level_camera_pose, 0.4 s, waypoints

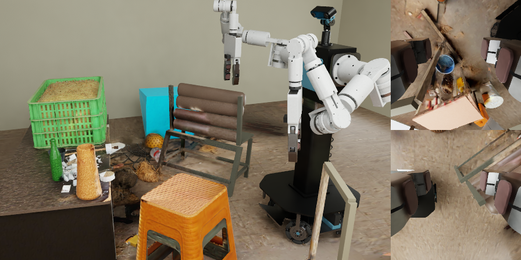R 222 533 2355, -1 100 4, -33 -4 94, 101. L 417 645 1481, 8 100 2, 37 -5 93, 102. Base. Camera 926, 0 34 94, 100 0 0
R556633839499600504467496594101 L604661620508600502537495593102 B500500500

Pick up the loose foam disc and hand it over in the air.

B519501500
